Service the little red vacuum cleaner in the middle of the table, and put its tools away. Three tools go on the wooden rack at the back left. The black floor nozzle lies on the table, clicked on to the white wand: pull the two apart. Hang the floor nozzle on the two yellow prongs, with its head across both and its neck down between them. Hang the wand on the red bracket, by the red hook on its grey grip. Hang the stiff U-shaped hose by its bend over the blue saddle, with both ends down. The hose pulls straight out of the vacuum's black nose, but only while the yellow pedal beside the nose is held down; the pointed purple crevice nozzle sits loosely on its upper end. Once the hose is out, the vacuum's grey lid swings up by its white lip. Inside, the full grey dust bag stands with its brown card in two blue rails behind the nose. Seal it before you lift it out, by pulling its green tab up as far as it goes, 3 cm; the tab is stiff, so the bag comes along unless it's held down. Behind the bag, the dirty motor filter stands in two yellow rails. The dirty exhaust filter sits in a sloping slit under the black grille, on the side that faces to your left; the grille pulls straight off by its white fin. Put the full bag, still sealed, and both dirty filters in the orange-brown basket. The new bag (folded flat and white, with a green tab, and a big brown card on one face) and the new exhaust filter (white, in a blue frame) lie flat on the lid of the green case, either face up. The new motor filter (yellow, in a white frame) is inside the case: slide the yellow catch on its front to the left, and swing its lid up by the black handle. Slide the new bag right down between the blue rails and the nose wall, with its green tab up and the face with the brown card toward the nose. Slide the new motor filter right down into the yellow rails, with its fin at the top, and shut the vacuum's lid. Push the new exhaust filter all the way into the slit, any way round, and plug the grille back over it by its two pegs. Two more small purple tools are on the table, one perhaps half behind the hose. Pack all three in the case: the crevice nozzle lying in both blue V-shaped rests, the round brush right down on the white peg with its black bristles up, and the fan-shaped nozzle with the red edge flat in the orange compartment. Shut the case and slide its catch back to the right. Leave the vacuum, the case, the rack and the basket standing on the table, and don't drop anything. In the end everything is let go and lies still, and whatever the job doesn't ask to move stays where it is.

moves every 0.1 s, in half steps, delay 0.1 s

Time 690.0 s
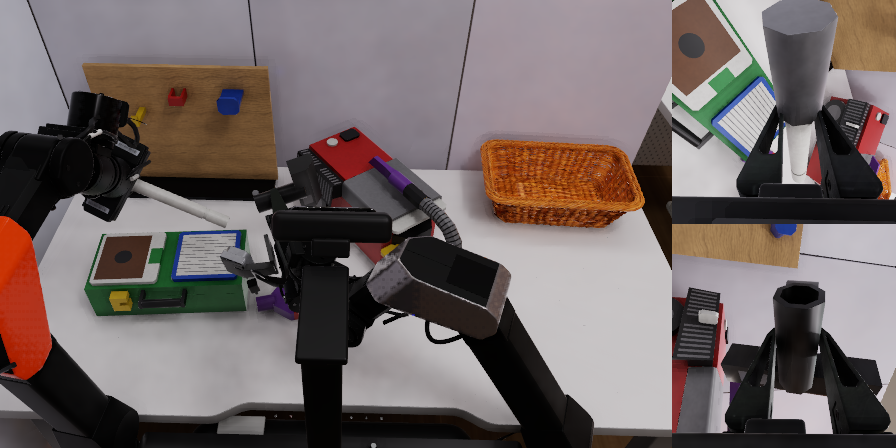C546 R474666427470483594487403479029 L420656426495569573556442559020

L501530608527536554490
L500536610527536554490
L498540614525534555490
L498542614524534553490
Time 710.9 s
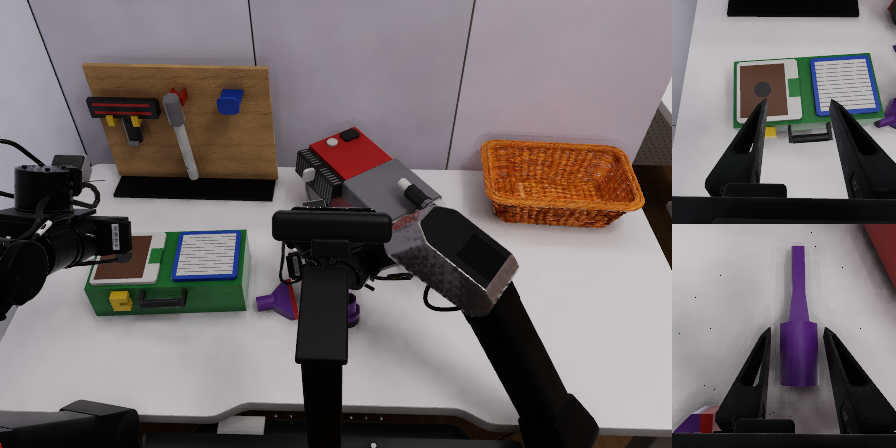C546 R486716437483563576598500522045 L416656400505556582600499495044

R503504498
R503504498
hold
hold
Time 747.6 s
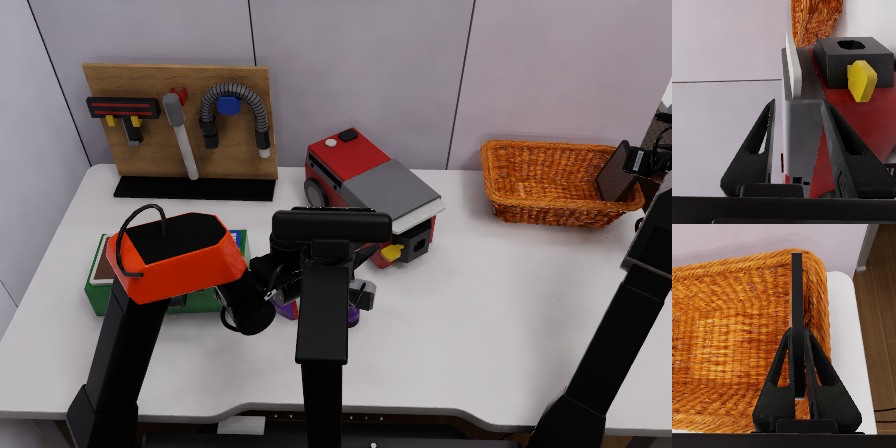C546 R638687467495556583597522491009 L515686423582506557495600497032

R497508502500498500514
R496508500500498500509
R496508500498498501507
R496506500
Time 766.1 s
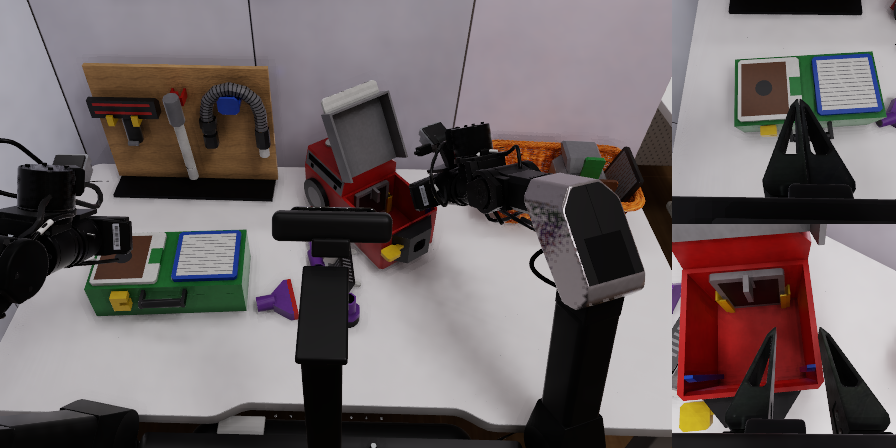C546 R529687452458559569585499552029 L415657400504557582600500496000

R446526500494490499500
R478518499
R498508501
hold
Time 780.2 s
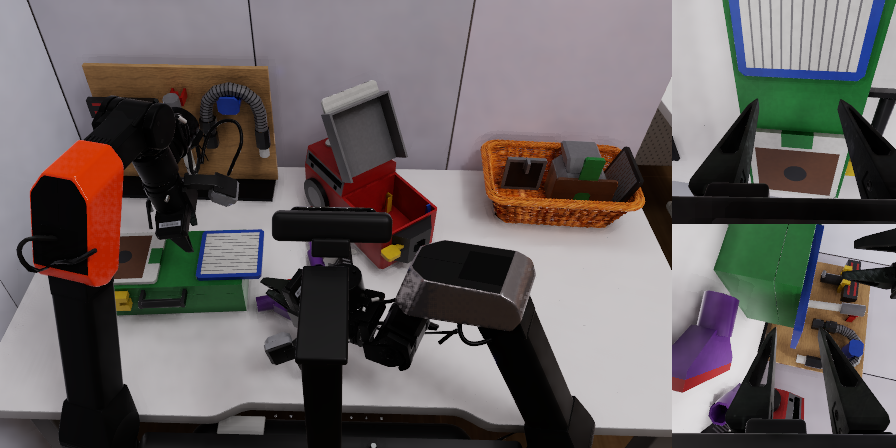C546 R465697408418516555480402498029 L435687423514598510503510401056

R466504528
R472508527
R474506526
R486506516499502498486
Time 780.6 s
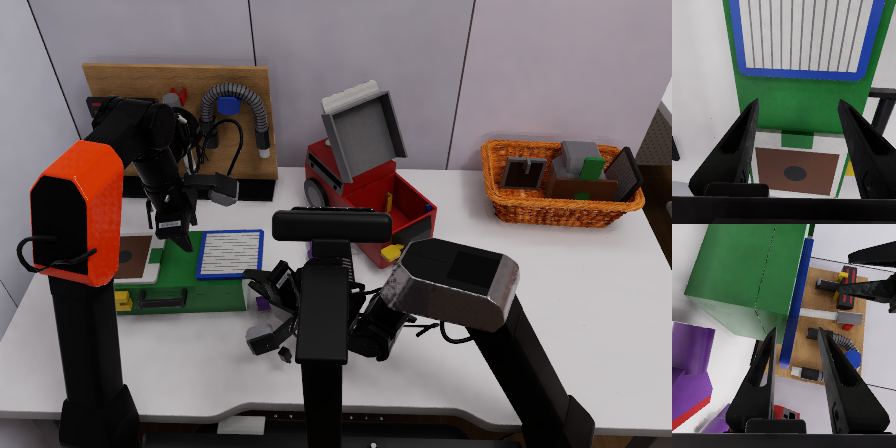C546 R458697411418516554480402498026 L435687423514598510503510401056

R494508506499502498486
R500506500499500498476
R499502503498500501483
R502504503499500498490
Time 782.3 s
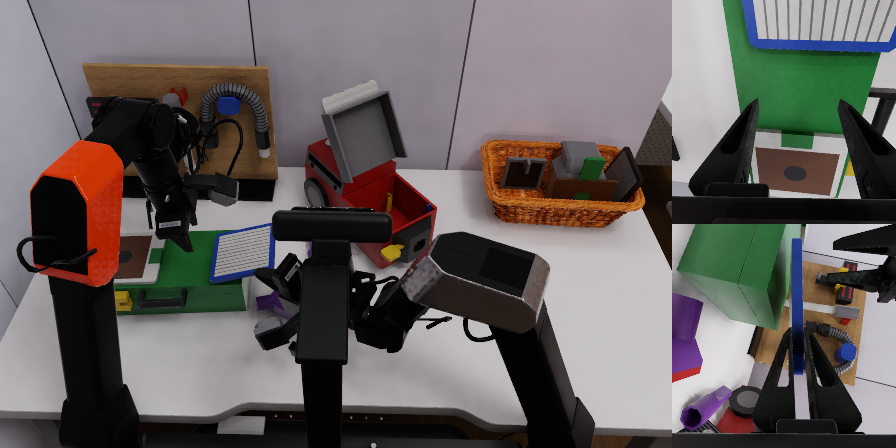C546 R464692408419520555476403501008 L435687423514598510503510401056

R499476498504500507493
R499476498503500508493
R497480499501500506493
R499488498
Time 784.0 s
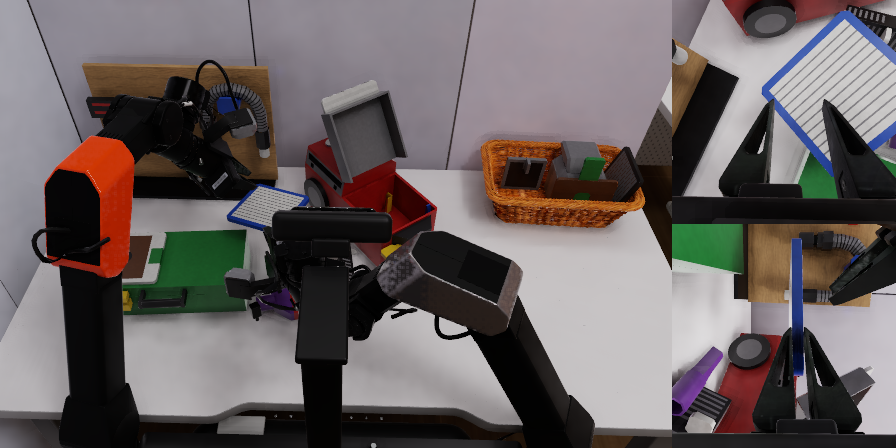C546 R468684430462510592501401512008 L464675451565566538543509410031

R504504589493562516493 L574484562510482456500
R506508581493552511493 L564478554511484460500
R506514570495542508493 L556470548513486464500
R511518545497522502493 L532486525506492480500
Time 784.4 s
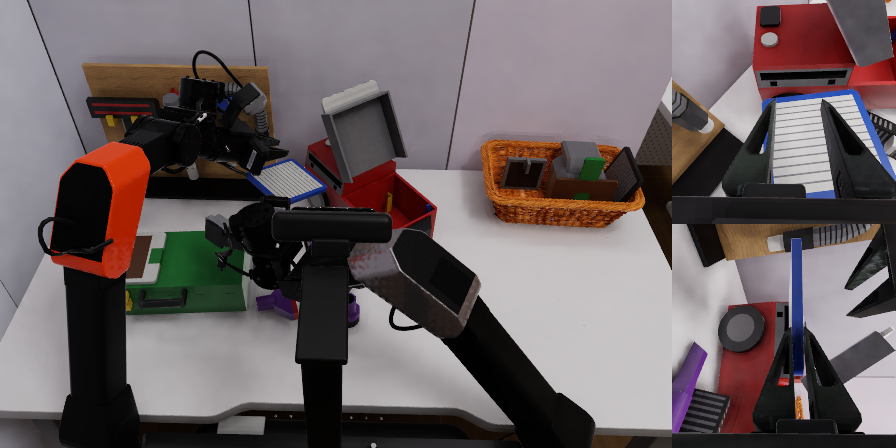C546 R470681444497511599517402512008 L476668463575540552556502417031

R517514527499506498493 L515502505
R516510511 L506506499
R511502507 L504504500
R505498504 L504502500
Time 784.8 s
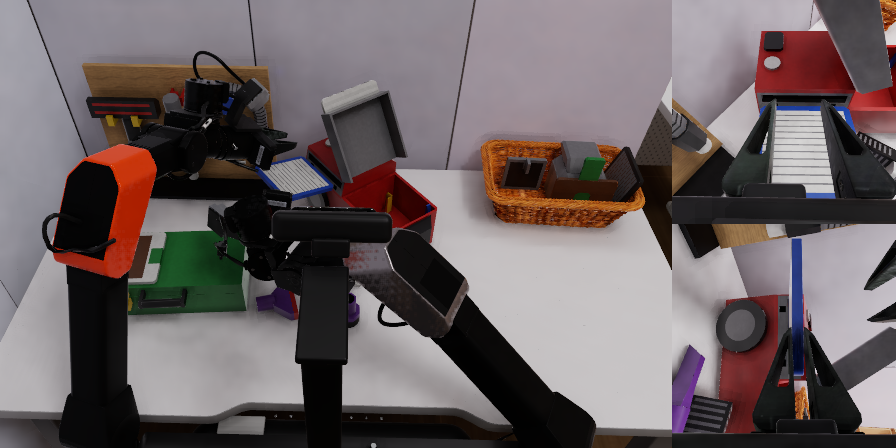C546 R472683447500512599518402511008 L477668463576538553557501418031

R505500504 L504502500
R505502504 L504502500
R505502504
R505502504
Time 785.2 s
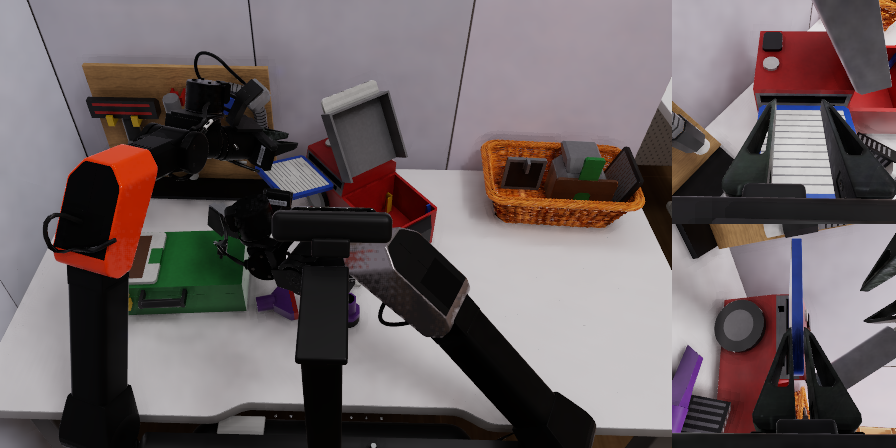C546 R472683447500512599518402511008 L478668463576538553557500418031

R502502503
hold
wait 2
R507504503
R510504505
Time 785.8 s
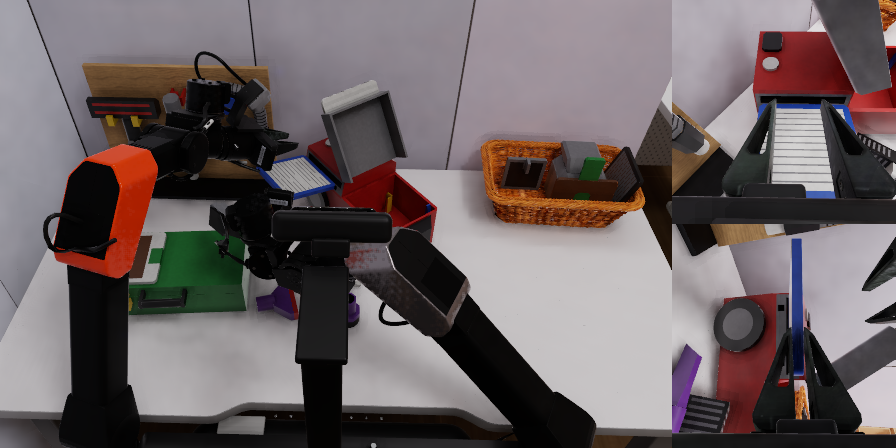C546 R472683447500512599517402512008 L478668463576538553557500418031

R517504508
R518500510
R519498512
R519498512
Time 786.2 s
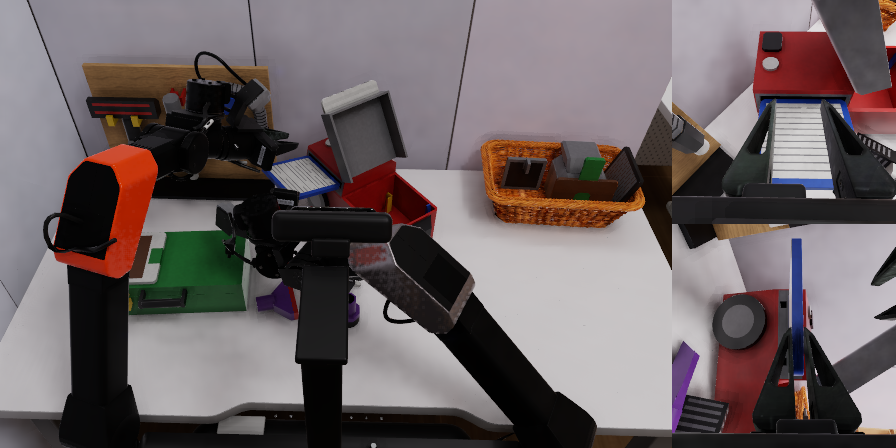C546 R475685449500512599517402512008 L478668463576538553557500418031

R513498506
R507498503
hold
hold
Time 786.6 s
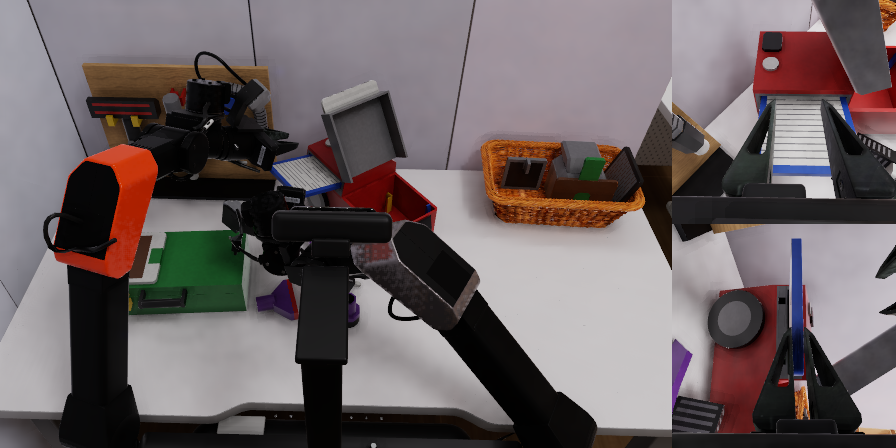C546 R477685450500512599517402512008 L478668463576538553557500418031

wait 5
R509502506
R518504514498502501493
R534508524
R544510529
R548512532
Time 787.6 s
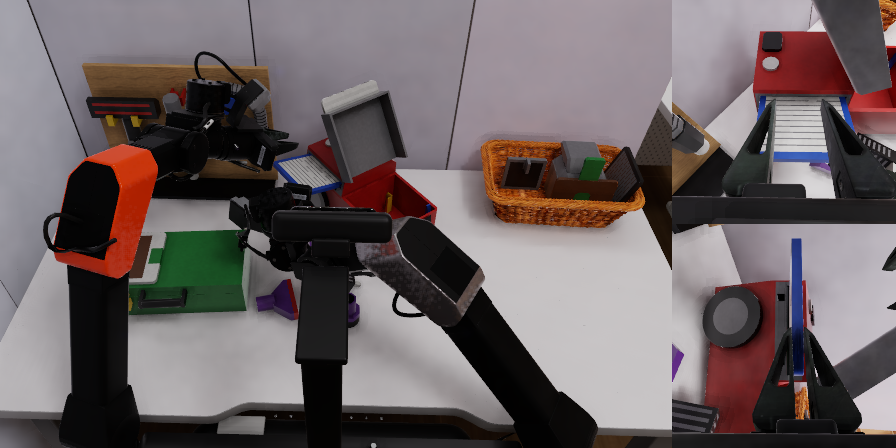C546 R482686454501513599518402512008 L478668463576538553557500418031

R550512530
R546510528
R543510527
R533508519
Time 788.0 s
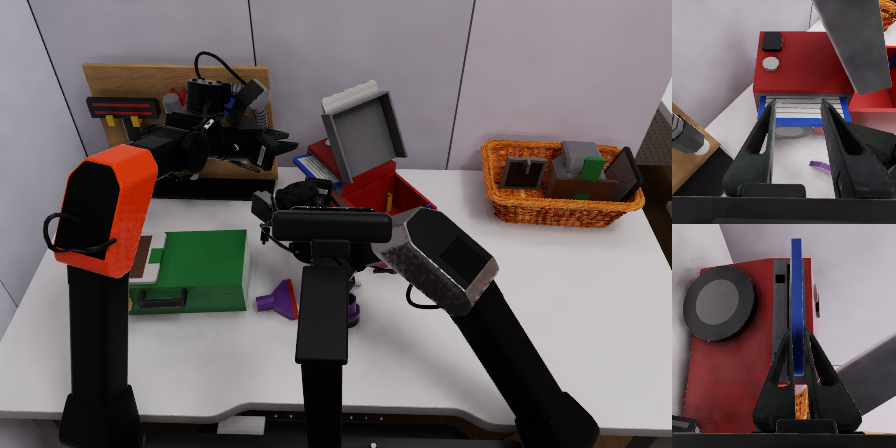C546 R490688460501513599518402512008 L478668463576538553557500418031

R526506515
R511502507
R505500504
hold
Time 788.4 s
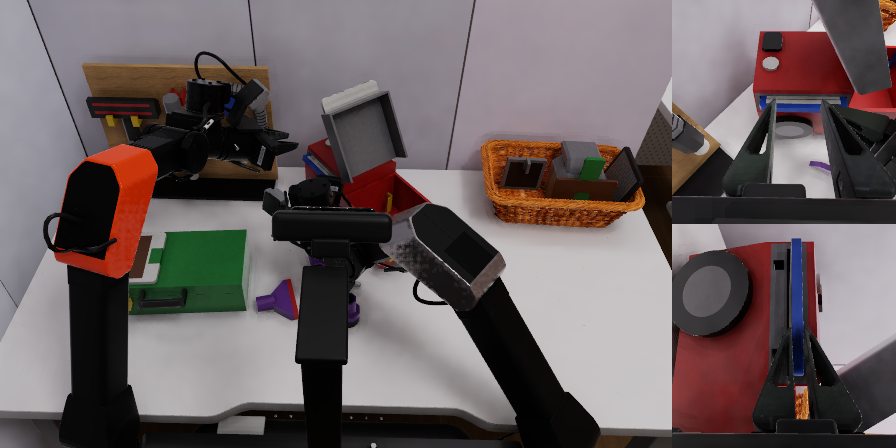C546 R493689461501513599518402512008 L478668463576538553557500418031

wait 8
R503500501500500500517
R503500501500500500517
R503500501500500500513
R495506496
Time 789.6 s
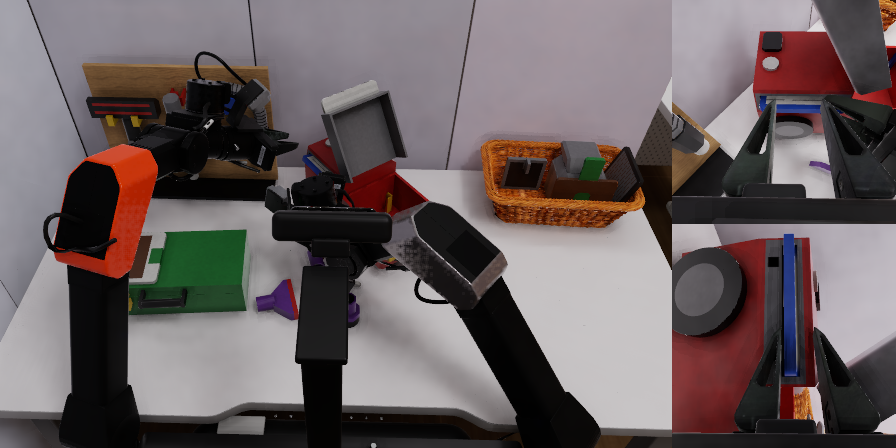C546 R495688462502512599518402512023 L478668463576538553557500418031

R492508495
R495506496
R496504498
R487498468
R478492438
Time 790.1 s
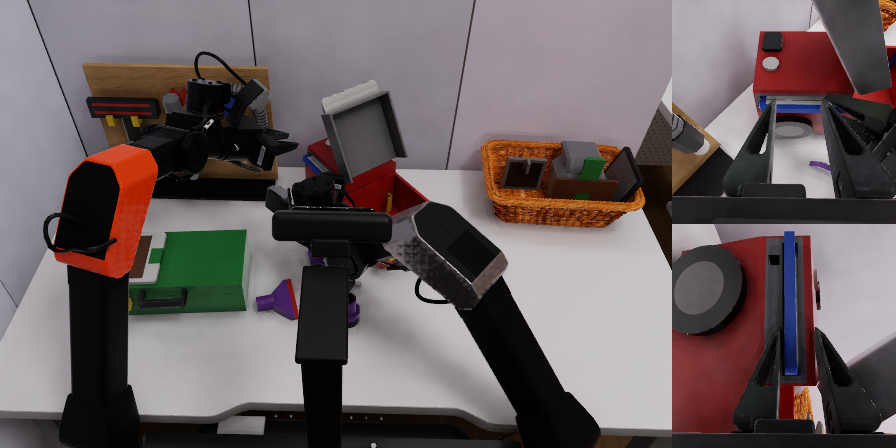C546 R495689461503513599517402512023 L478668463576538553557500418031

R489484410499498506500
R515474403497500514500
R563466409493506523500 L506518472498512508500
R592458412491508531500 L512538443498524515500
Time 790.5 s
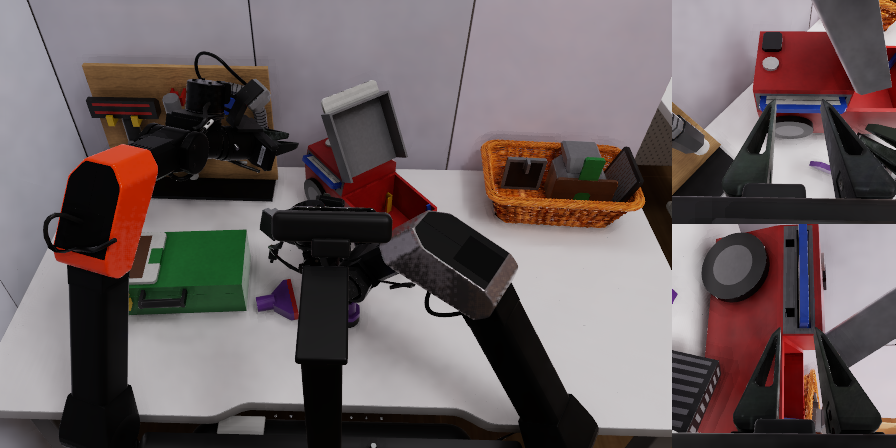C546 R497689444503517598525404516023 L478669462576539552555502417031

R607452415490510537500 L523572415491536524500
R609448414490510541500 L528588400487544529500
R612446419491512543500 L531600394484544531500
R617446423490514544500 L530602397484544531500
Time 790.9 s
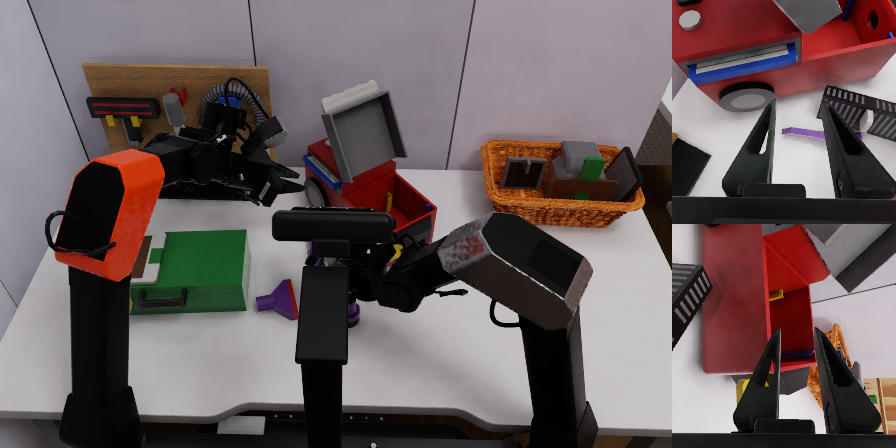C546 R517685428506527596549416521023 L482685445578556528530506405031

R618446424487514548500 L526592409486538527500
R617446427488514552500 L521578424489532524500
R619442431487518555500 L513544457494518513500
R620438432486518558500 L506516482496506505500
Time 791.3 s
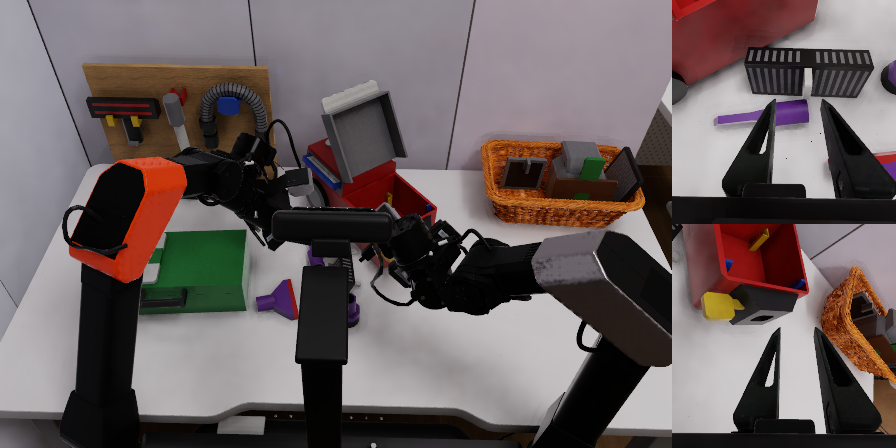C546 R537680414504541591575439524023 L487699430572569506507501400031

R621438434486518561500
R622438436488520564500
R617440439492520559500
R611444440493520554500
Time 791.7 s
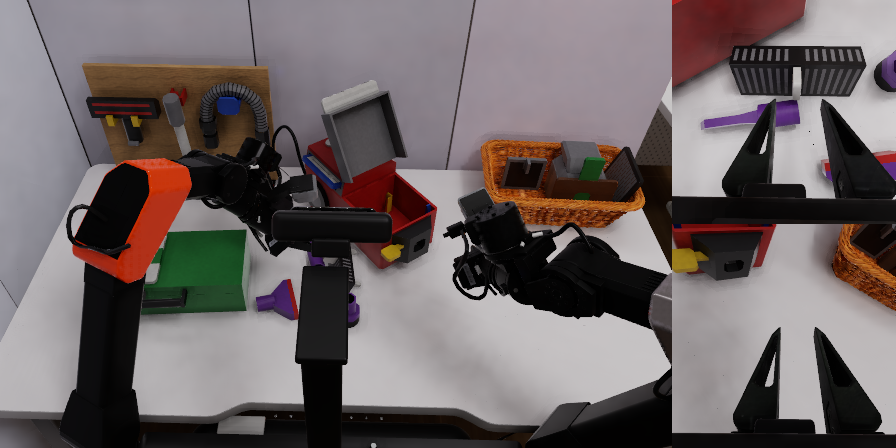C546 R559674402495555583594476522023 L487700430572569506507501400031

R590452451496518543500
R575462461496518531500
R541480479498512515500
R522488493502510503500
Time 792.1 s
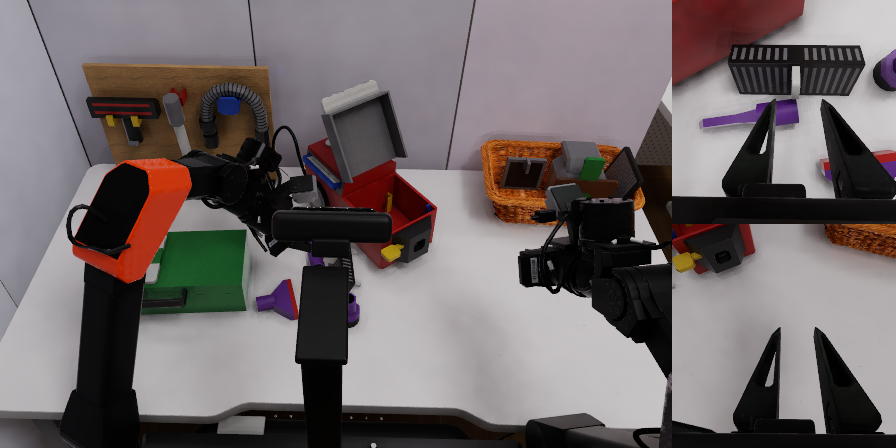C546 R573668395490558581599499512023 L487700430572569506507501400031

R502494499
R500496500
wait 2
L515516502
L531530504
L540542503
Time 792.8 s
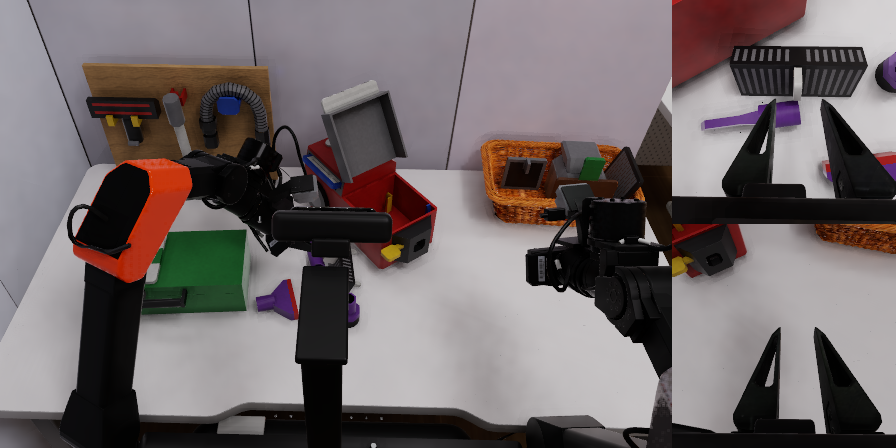C546 R573668395490558581599499512023 L489701431572569507508502400031

L539548499
L532542499
L528534499
L516520499498500501470
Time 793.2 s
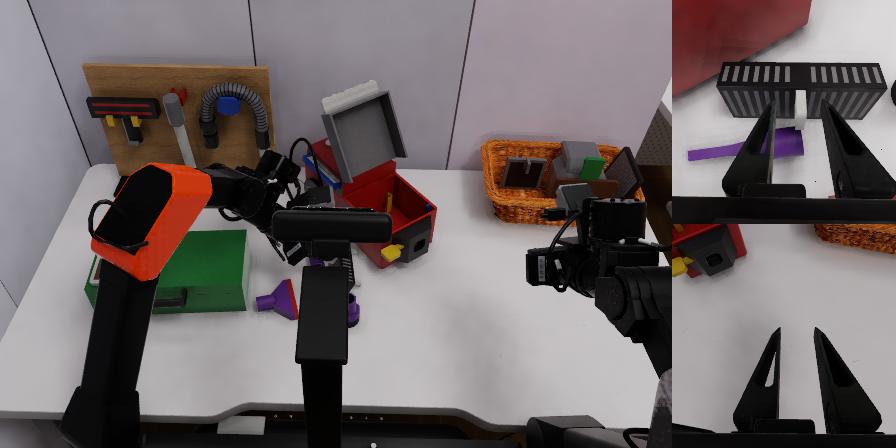C546 R573668395490558581599499512023 L495708431572569506507501400031

L507510500498502501470
L503502501498500501484
L503502501500500500494
L501504502500500500494
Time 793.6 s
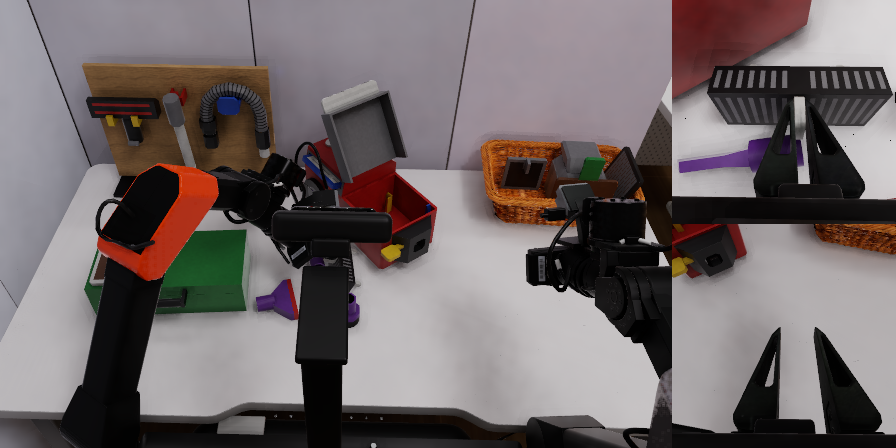C546 R573668395490558581599499512023 L496709431572569505507500400007

L500502500500500500494
L501476502
L502450503503500498494
L502446503503500498494
L503450501
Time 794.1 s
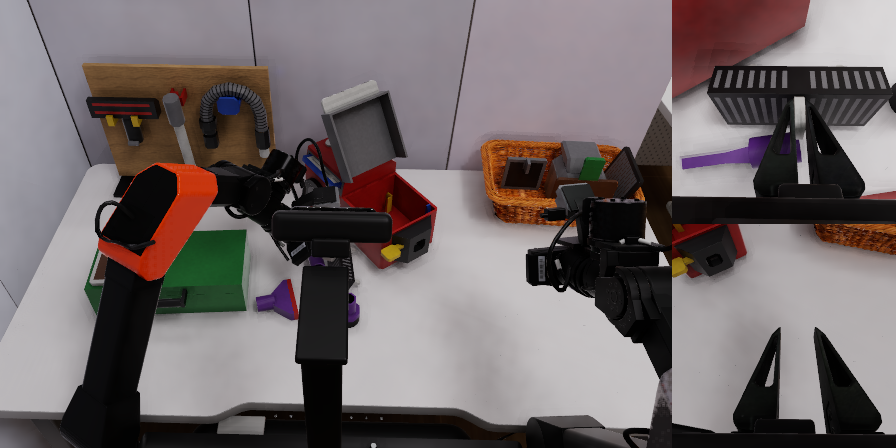C546 R573668395490558581599499512023 L496705431571570504507499400007

L502468499
L503482501
L502490499
L502490499
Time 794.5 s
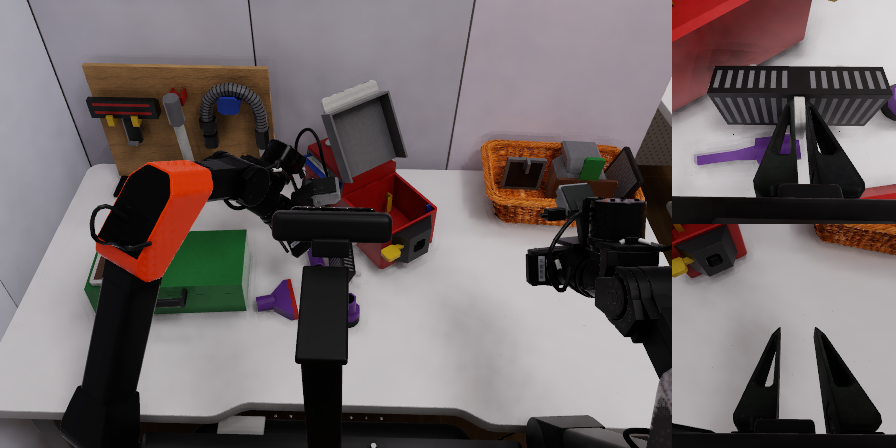C546 R573668395490558581599499512023 L496702431571570505507500400007

L502492499
L500492500
L500492500
L500494500
L501496502
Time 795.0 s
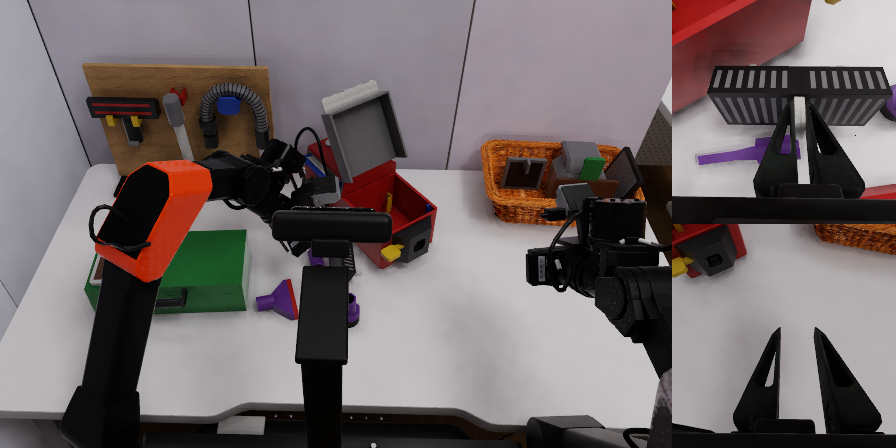C546 R573668395490558581599499512023 L496701431572570505507500400007

hold
hold
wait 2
L467490511500484496494
L434478522501470490494
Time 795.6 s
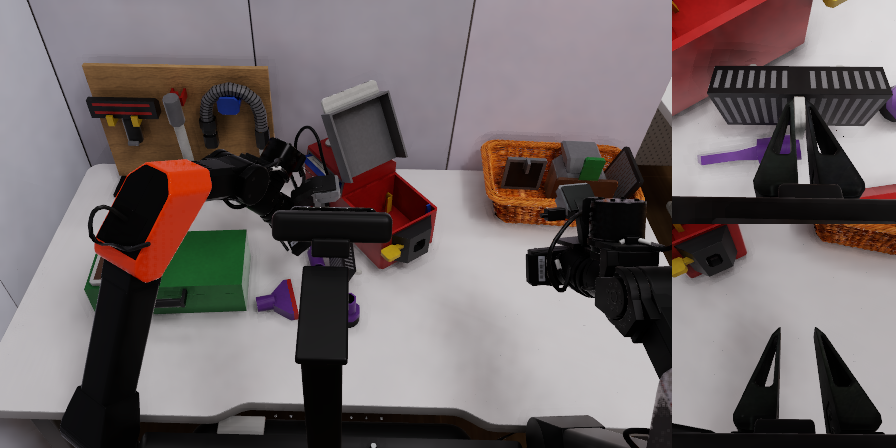C546 R573668395490558581599499512023 L496701431572569507509500400007

L397454536507456484494
L382436545512446478494
L409436578513448480494
L439444606512452481494
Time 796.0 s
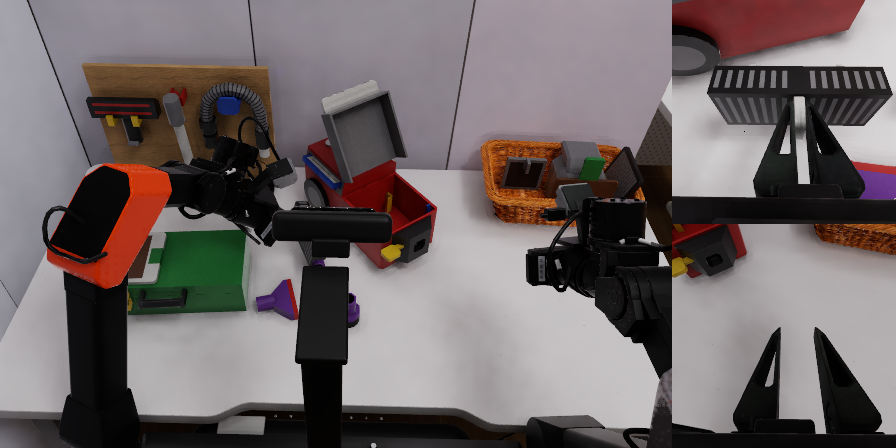C546 R573668395490558581599499512023 L477692440573560533541499409007

L481464613510466486494
L504486601505478492494
L524494565502490496494
L532496537
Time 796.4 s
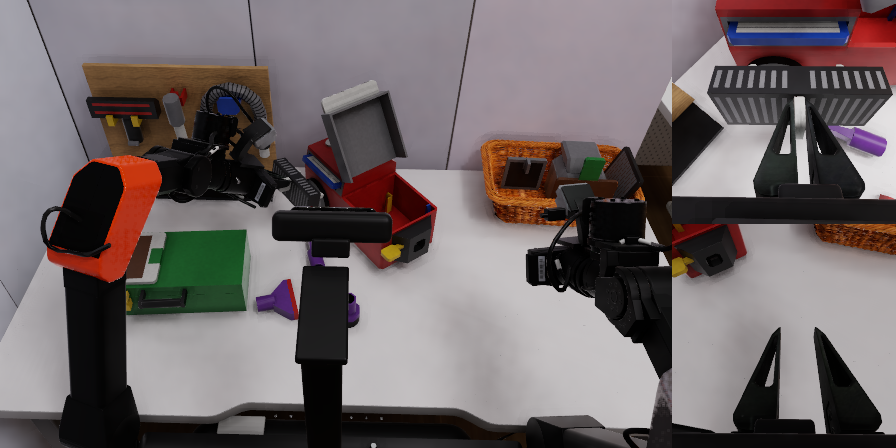C546 R573668395490558581599499512023 L476685459570552549557500418007

L524502511
L512500504
L501504502
L501504502
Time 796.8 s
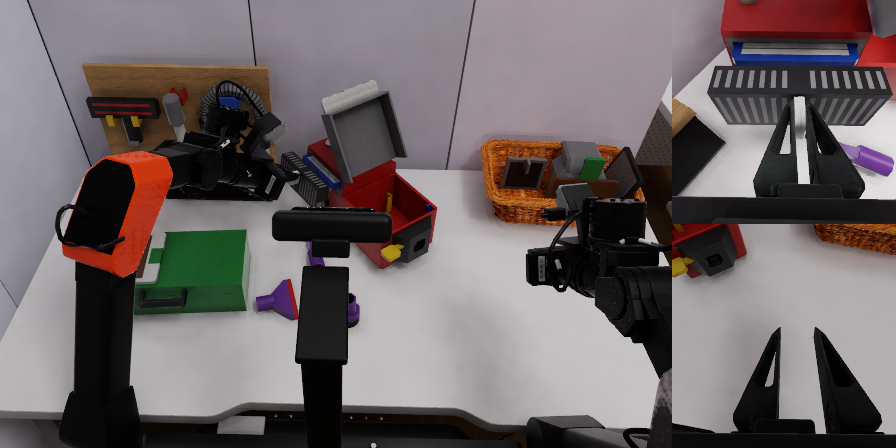C546 R573668395490558581599499512023 L479685460570552548557500418007

L501504502
hold
L502502503
L506504506
L507506507502502499494
L507506507
L503504505
hold
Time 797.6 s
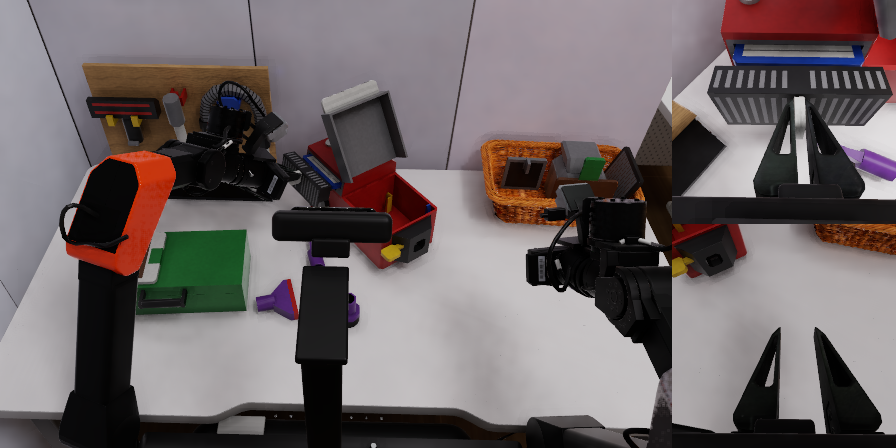C546 R573668395490558581599499512023 L480687461570552548557500418007

hold
hold
hold
hold
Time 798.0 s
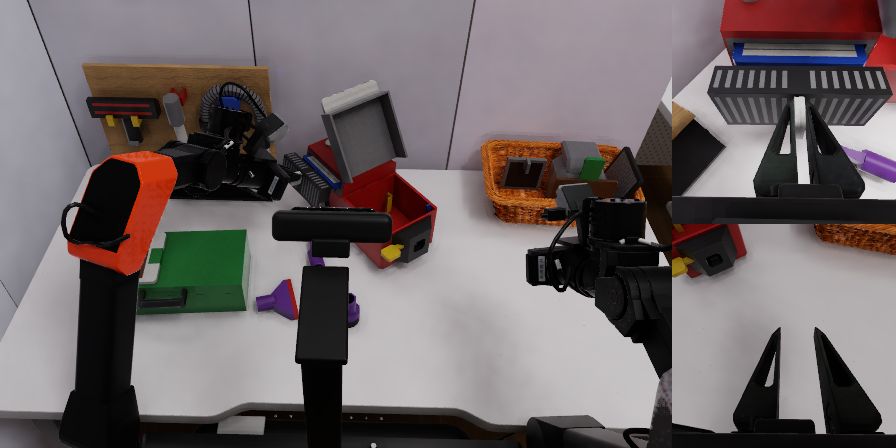C546 R573668395490558581599499512023 L480687461570552548557500418007

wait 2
L506500501
L511500503499502498494
L513500506
L511504507
L510502505
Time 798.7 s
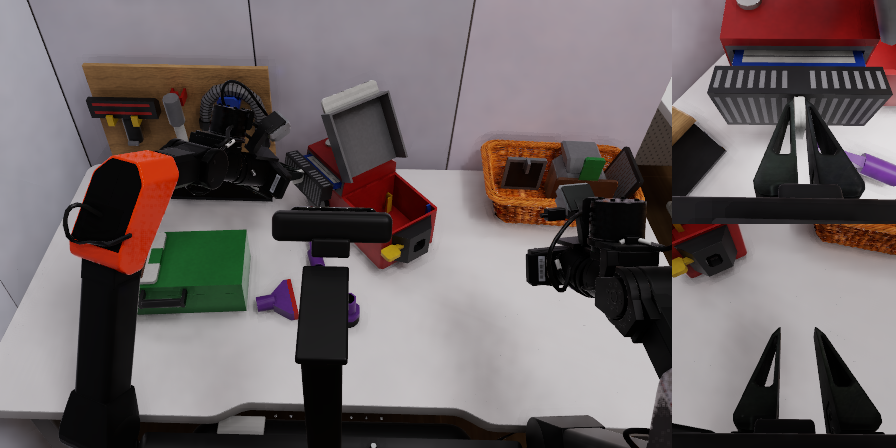C546 R573668395490558581599499512023 L481687462571552548556500417007

L507500503
hold
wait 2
L507502503
L511504507
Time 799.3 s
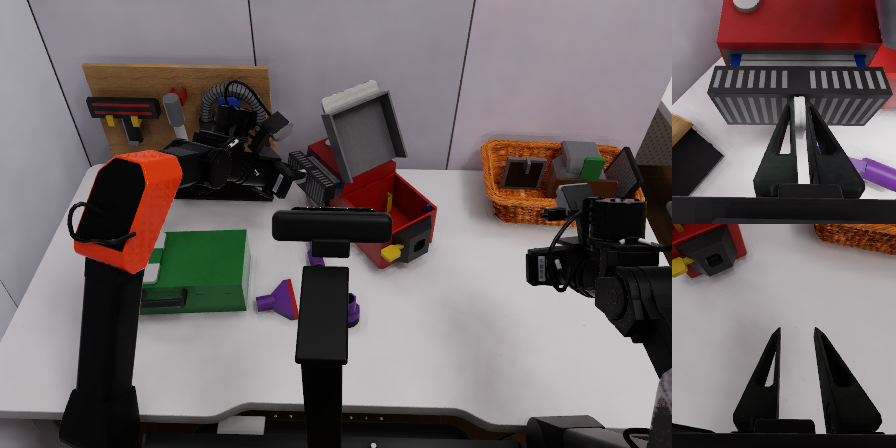C546 R573668395490558581599499512023 L482687463571552548556500417007

L515504509
L516504511
L516504511
L516504511
